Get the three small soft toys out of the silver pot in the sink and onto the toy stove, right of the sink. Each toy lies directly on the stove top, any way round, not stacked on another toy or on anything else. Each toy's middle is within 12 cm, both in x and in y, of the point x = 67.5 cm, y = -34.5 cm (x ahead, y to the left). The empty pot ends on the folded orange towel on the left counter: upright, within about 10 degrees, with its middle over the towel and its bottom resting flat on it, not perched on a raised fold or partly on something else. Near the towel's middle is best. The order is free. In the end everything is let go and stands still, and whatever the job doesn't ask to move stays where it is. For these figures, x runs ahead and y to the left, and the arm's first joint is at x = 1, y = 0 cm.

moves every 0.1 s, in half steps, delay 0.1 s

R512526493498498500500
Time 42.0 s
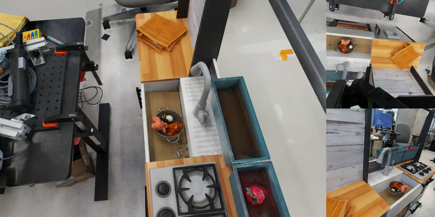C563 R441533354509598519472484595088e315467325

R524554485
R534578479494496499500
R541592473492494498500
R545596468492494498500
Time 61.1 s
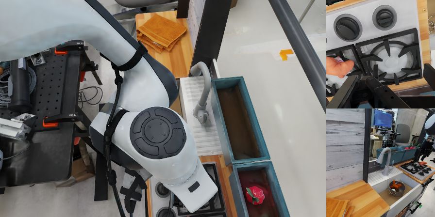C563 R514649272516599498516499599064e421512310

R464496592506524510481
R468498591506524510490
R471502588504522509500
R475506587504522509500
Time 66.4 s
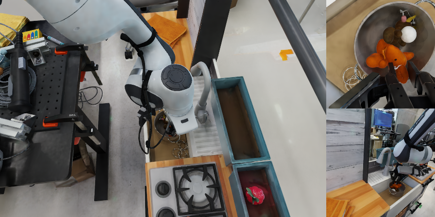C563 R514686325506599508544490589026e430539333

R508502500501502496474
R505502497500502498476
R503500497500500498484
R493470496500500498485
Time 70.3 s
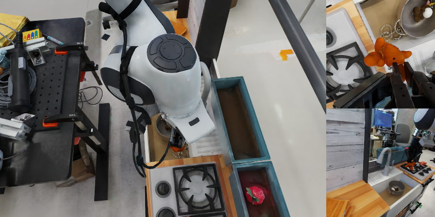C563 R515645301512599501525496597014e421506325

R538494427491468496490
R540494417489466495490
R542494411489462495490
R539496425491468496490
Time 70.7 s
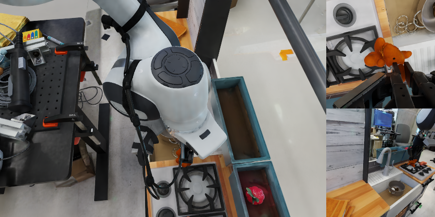C563 R519644290514599497510502599014e422509320

R539500423491464496490
R541502423489462495490
R535502440493468496490
R534506442491464494490
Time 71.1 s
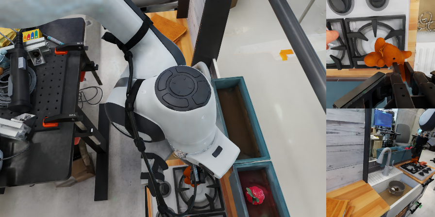C563 R522643278517598493493509599014e422512315

R534508442489460493490
R537520441492466492490
R538528443494476492490
R539532450498486493490
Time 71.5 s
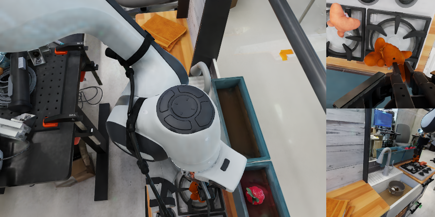C563 R525644269518598491477514596014e422516311

R537536464499492494490
R534536477499494494490
R530532487501496494490
R527528492501496494490
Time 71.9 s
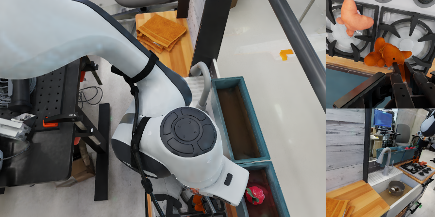C563 R527649264520598490473515595014e423522307

R525522492501498494490
R523520491501498494490
R521518489
R521518489
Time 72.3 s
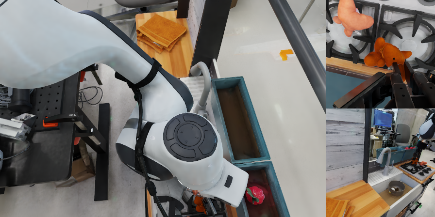C563 R528652263520597490473516595014e424526307

R519514490
R518508492
R515504495
R515500495
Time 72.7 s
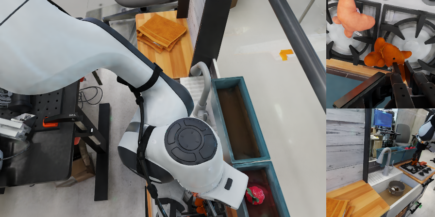C563 R529654263520597490473516595014e424528306

R515500497
R513500497
R511502496
R507502496
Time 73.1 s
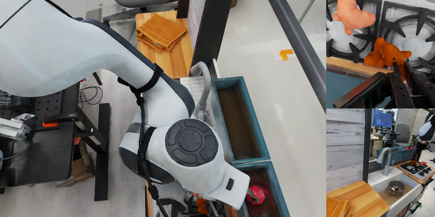C563 R530654263521597490473515595014e424529306

R505502497
hold
hold
hold
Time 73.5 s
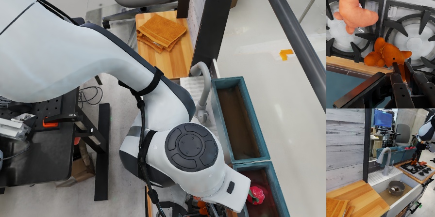C563 R530654262522597491472515595014e424530305

hold
hold
R498498500500500500520
R498498501500500500520
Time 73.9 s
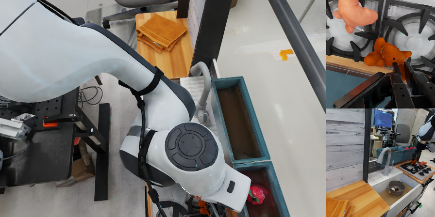C563 R531654262523597491472515595014e424530305

R498500501500500502520
R498500501500500502512
R477462509
R458424519
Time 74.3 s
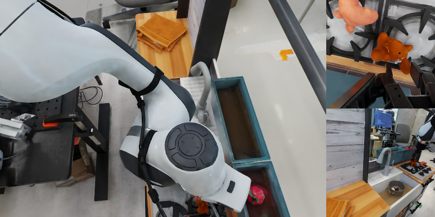C563 R531654262523597491472515595034e424529305

R446410536501492502500
R436408554505484505500
R424430576508474508500
R415456589512466509500
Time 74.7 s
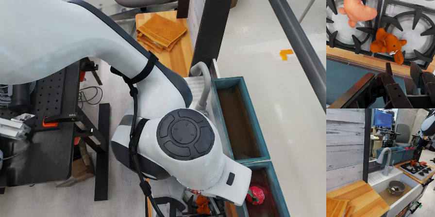C563 R529645265524597492468516593034e422520305

R418476577510468509500
R418488575510466509500
R418492575510464509500
R428492567511468507500
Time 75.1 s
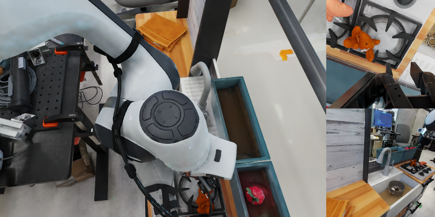C563 R521643277521598501452509587034e418511304

R434498571511468507508
R437506573509468506508
R439512574509468506506
R444522577509470506500
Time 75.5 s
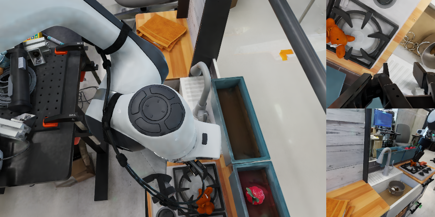C563 R514646288517598509438504578042e416508302

R449530576509472506500
R453536577507472506500
R464530557505480503500
R470540557505482503500
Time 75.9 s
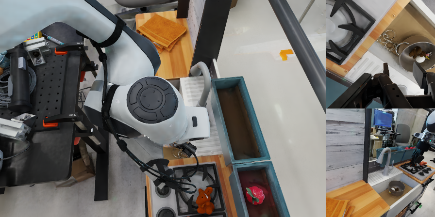C563 R509650300513598515427499568042e416508302

R474548558505482503500
R477556562505480503500
R482550551505484503500
R487548544503484503500
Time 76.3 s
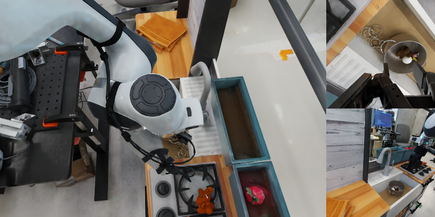C563 R505657309509598519420495560042e418511302

R493542537504486501500
R498536533502488500500
R501532529502490500500
R503528523502492500500
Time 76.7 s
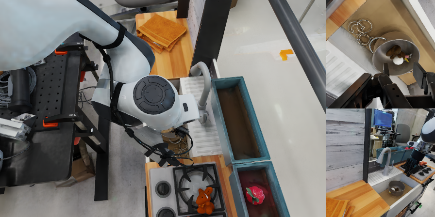C563 R503663315507597522416493554042e419515302

R504524519502494500500
R503522515501494502500
R501520513
R499520512500494502500
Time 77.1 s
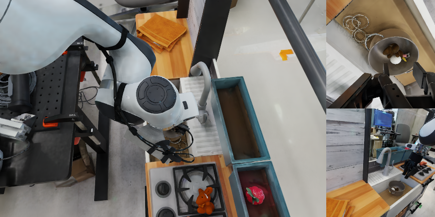C563 R503666318506597523414493551042e420518302

R499520514500494502500
R499516512
R500512508
R499508504
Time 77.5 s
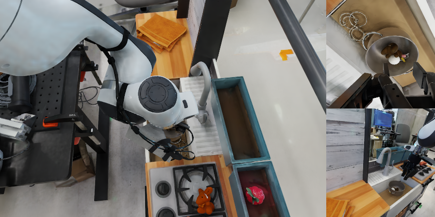C563 R503668320505597524413493549042e421520303

R500504500
hold
hold
R498504500
R498504500
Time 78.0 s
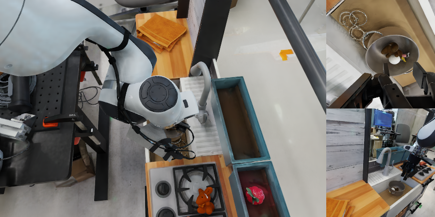C563 R504668320505597524413493549042e421520303

R496502499
R497500497
R497500497
R497500497
hold
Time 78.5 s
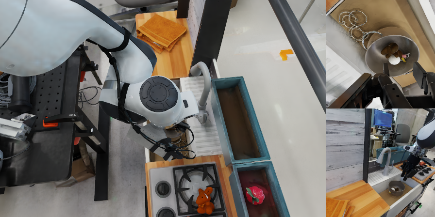C563 R503669320505597524413493549042e422521303

hold
hold
hold
R504526507500502502488
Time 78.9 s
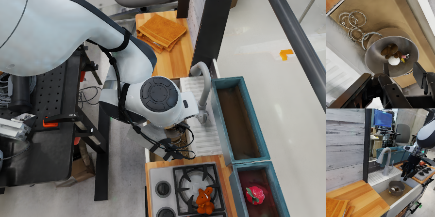C563 R503669320504597524413492548042e422521304

R507556512500502502488
R512582519498504500491
R515596524
R519600523
